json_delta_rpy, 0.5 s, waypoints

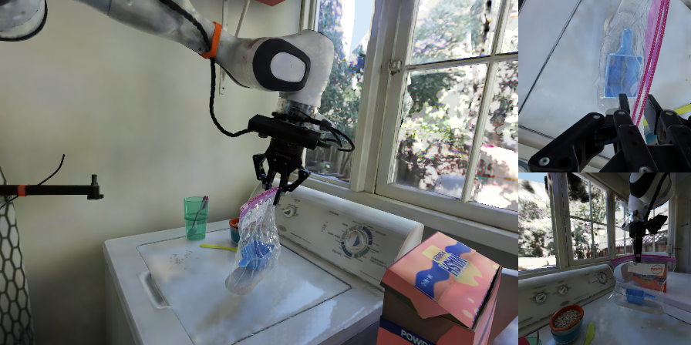R 639 0 252, -9 18 -98, -55 81 20, 18. Camera 260 -487 414, 56 81 -17, 83 -56 8

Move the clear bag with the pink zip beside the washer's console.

{"arm": {"position": {"x": 49.4, "y": -23.8, "z": 6.3}, "rotation": {"roll": -0.4, "pitch": 1.5, "yaw": -33.5}, "grip": 0.00}}
